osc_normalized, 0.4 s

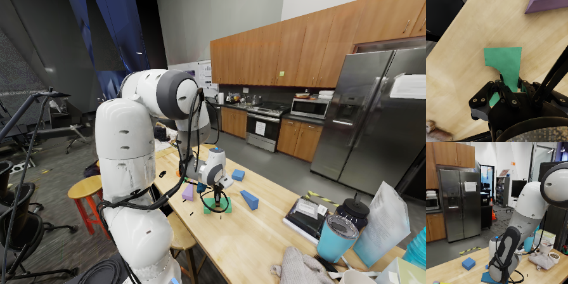R 391 -23 26, -2 1 -100, 88 47 -1, 38. Camera -103 -315 688, 77 47 -44, 50 -86 -5

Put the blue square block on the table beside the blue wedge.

[-0.003, 0.002, 0.002, -0.004, -0.003, -0.005, -0.55]
